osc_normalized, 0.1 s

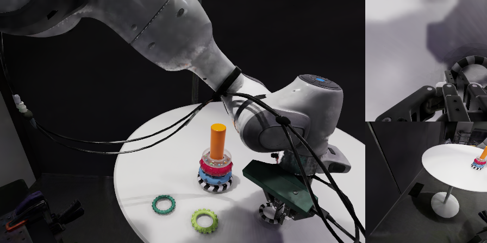R 603 -382 27, 0 0 -100, 11 99 0, 11. Camera 168 -495 506, 61 63 -49, 72 -70 -1

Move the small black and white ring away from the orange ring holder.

[0.001, -0.001, -0.013, 0.004, -0.003, 0.000, 0.24]
